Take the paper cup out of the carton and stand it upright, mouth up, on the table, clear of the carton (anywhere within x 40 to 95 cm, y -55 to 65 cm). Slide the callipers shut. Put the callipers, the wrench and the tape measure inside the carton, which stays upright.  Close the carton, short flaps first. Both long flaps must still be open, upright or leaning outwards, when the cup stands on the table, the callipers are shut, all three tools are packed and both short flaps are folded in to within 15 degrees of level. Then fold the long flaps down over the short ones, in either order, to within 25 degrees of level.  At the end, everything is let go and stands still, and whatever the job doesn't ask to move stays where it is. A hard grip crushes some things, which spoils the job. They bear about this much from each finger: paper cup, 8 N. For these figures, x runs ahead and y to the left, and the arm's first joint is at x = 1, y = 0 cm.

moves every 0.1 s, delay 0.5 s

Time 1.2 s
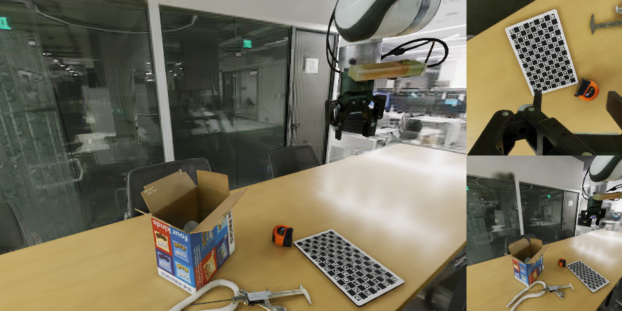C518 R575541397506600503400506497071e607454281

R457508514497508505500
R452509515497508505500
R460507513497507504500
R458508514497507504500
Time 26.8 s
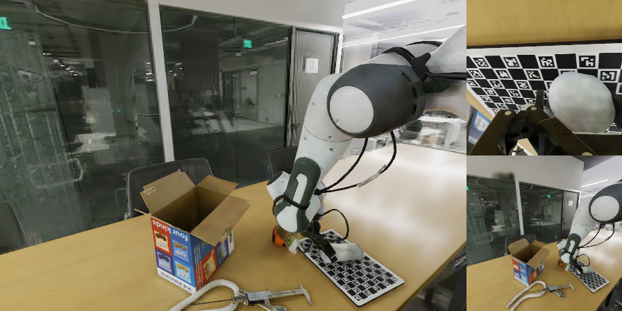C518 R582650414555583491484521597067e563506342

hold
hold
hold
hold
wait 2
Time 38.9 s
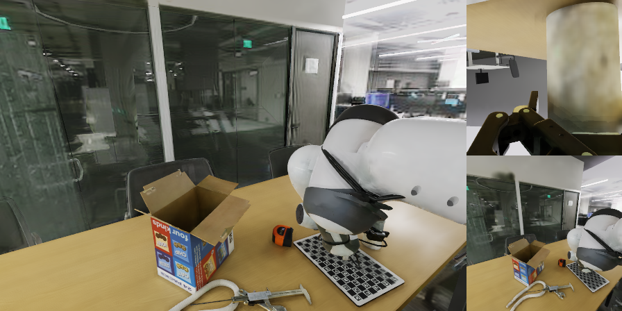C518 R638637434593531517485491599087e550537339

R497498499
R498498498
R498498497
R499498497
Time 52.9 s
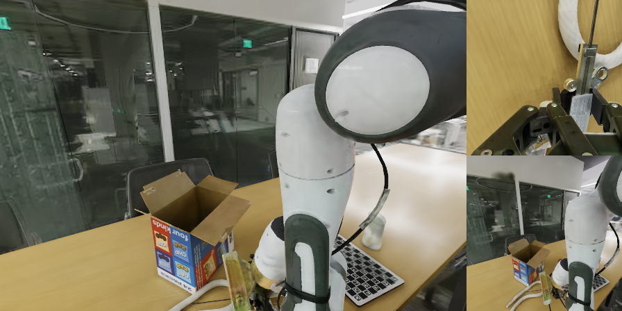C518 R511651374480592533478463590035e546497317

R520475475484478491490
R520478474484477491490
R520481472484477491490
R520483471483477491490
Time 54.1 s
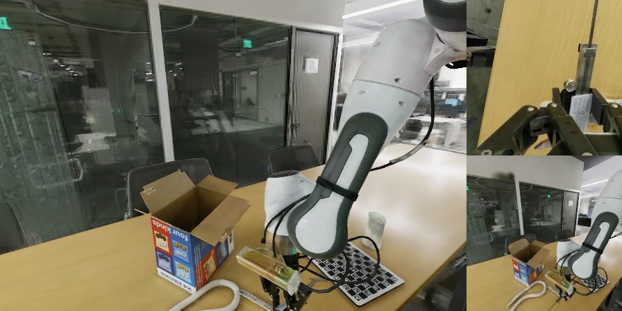C518 R529638352502597478427517566035e589481338

R510481476477481499490
R511477480475482503490
R513470489474486509490
R514466497474489514490
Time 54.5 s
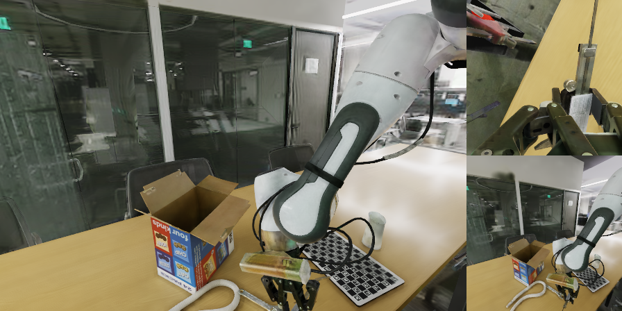C518 R535635346518592464417534545035e591481338

R514463503474493518490
R514461506474495520490
R511461508473496520490
R508461509473497520490
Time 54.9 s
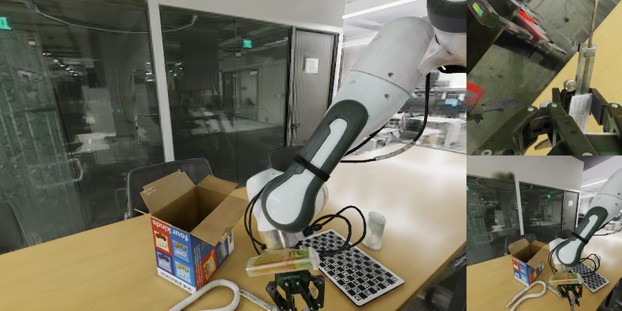C518 R541631341527583452411541521035e593483340

R502464513472499519490
R498466516471501519490
R494468520469503518490
R492470524468504517490
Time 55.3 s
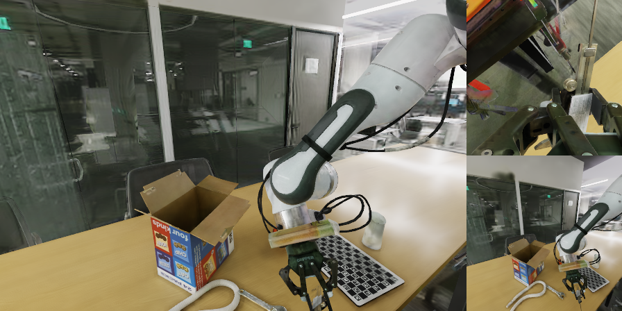C518 R549622345518575437405530508035e603483342

R492473527468505517490e504559534
R492474529468505516490e499564533
R490488525474504514490
R487502522480502511490
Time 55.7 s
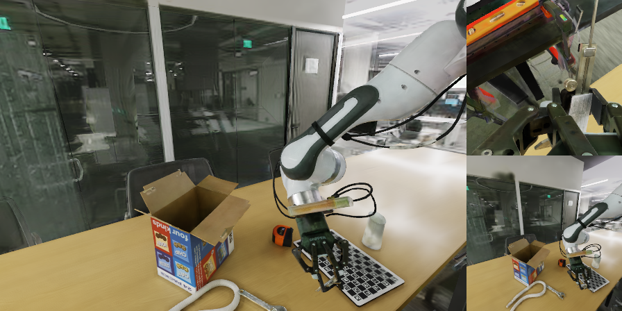C518 R555614351509561421402518502035e612489346

R483517516486501509490
R481524512490499507490
R482530511493499505490
R485535512495498505490
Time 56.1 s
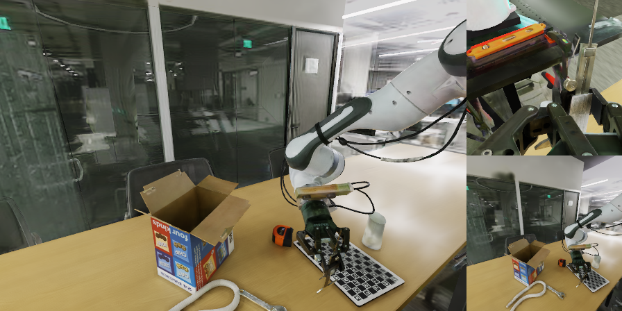C518 R559609360499539408400507504035e615502354

R487542513496498505490
R489546512497498505490
R488537509497498505490
R488534508497498505490
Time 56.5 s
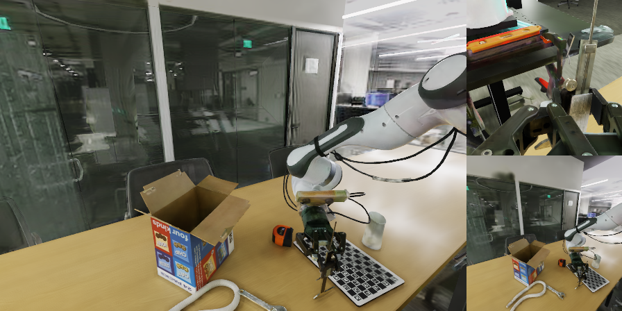C518 R558616364495531405400504506035e614516359

R488530507498497505490
R489528506498497504490
R489525505498497504490
R489522504498498504490
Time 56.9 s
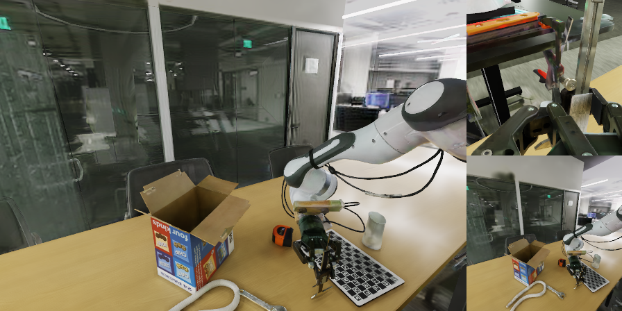C518 R558627368495530405400504506035e611526361

R489519503498498504490
R490516502498498504490e477521499
R490512500498497504490e478516499
R490510500498497504490
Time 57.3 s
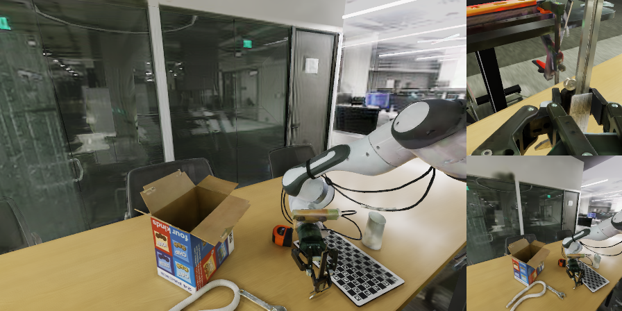C518 R558634370495529405400504506035e608535362

R489508499498498504490
R489509499498499504490
R488508499498499504490
R488507499498500504490
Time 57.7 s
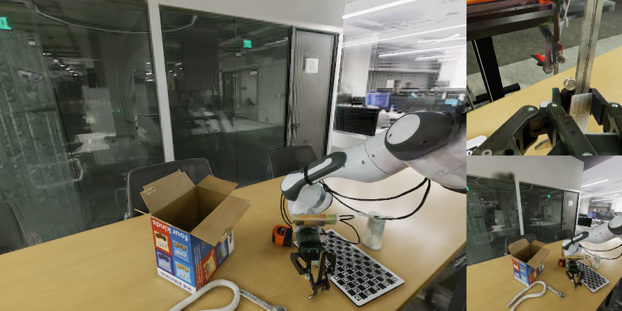C518 R558639371495530405400503506035e606540361

R488507499498500504490
R488508498498500504490
R488508498499500504490
R488508498499500504490
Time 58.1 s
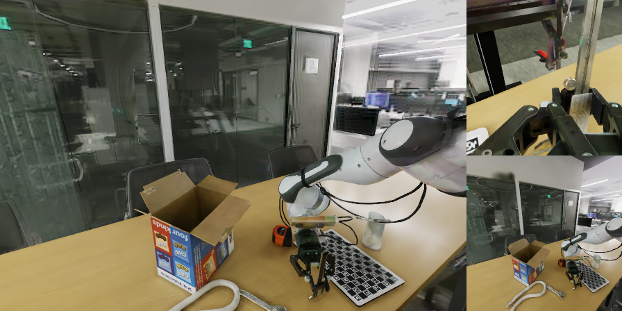C518 R558640372497529404400504504035e604541361

R488508498499500504490
R488508498499500504490
R488508498499500503490
R488508498499500503490
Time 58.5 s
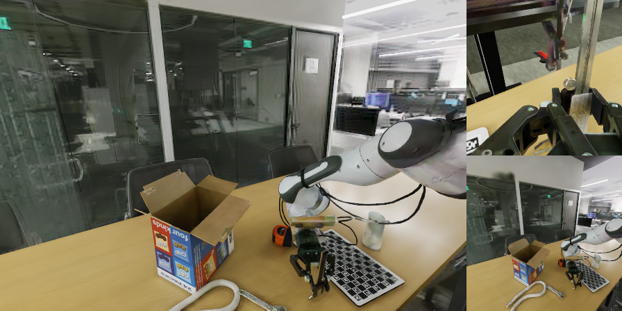C518 R558640372497529404400504504035e603542361

R488508498500501503490
R488508498500501503490
R488508498500501503490
R488508498500501503490
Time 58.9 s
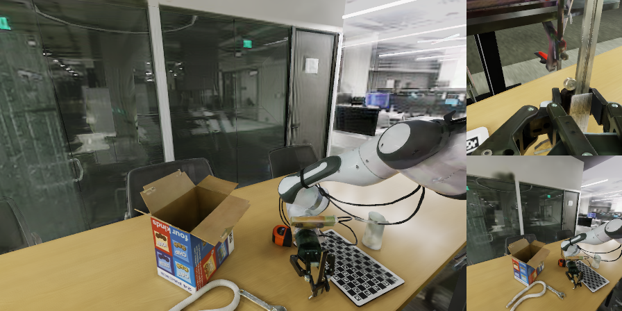C518 R558640372497528404400503504035e603543361

R486486495502502503490
R484463493505502502490
R481449499512504501490
R481434503517506498490
R483425506520507496490
R486424505522508494490
R488428502522508493490
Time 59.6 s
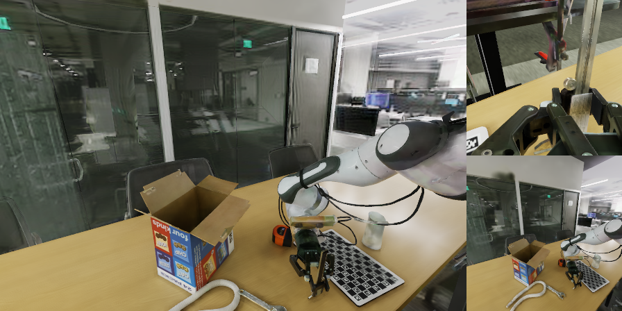C518 R557640372496530405400502504035e603539361

R489433499522509493490
R489438498522509493490
R488441499522509493490e495412450
R486444502522509493490e490421448
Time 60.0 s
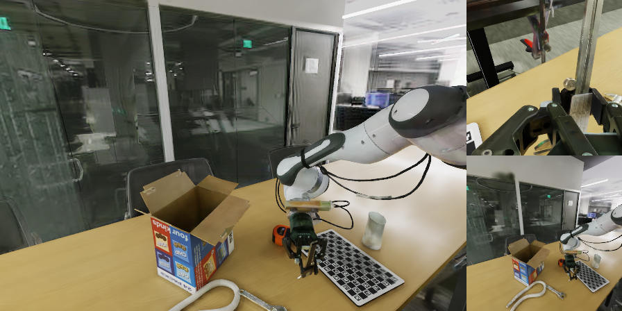C518 R550627380491549413401502511035e606520359

R484445505523509493490
R481448509523509493490
R478451512523509493490
R475455517523509493490
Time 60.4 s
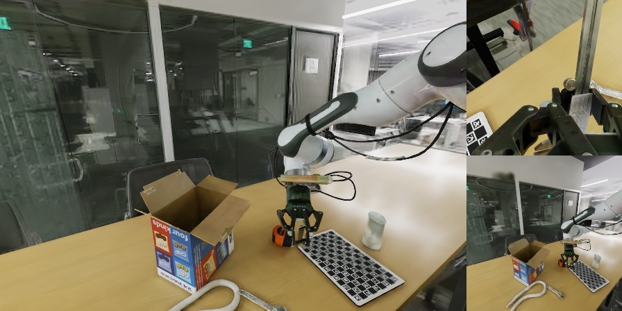C518 R546611388488570429402503520035e608497351

R473459521523509493490
R473465523522508494490
R475471524520507493490
R480477521517506493490
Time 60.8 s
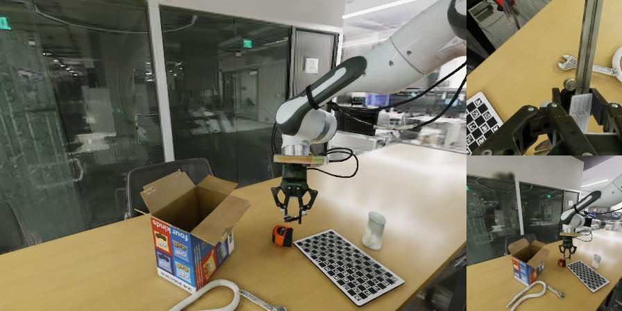C518 R540598396487586450404503529035e605482341

R479480522516506494490
R476479525516506494490
R475479525516506495490
R470478524516505495490
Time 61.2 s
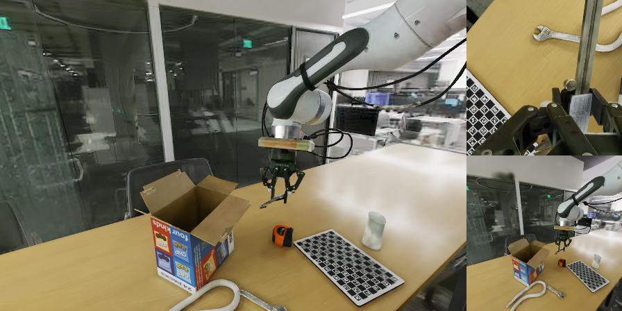C518 R531587406487595472407499538035e601475334

R465478522516505495490
R461478522516506495490
R470484514511504496490
R467487511509504497490
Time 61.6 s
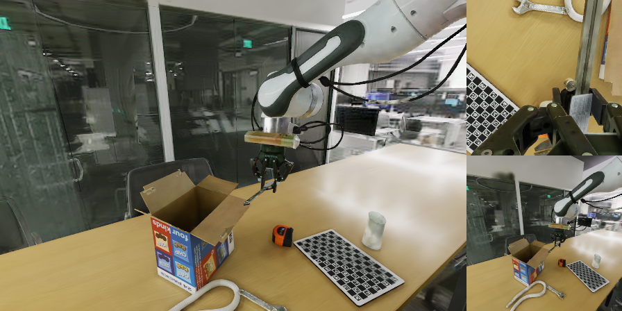C518 R525583415491599490410496543035e597473332

R463489512509504497490
R456489515511505497490
R463492510508504498490
R459493507508503499490
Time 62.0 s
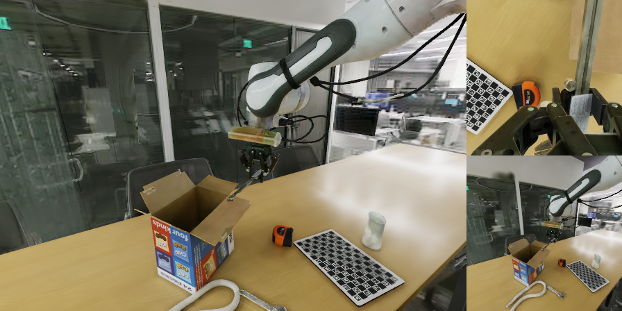C518 R515577423495600506412493546035e592474331

R458493506508503498490
R453491507509504498490
R461493504506503498490
R460493502506503498490
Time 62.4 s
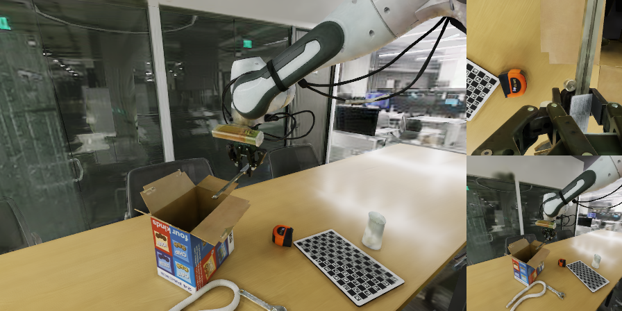C518 R506574426499599516413491549035e586476332

R460492503506503497490e468518500
R458491504507504497490
R464492501506504497490
R467493500505503497490
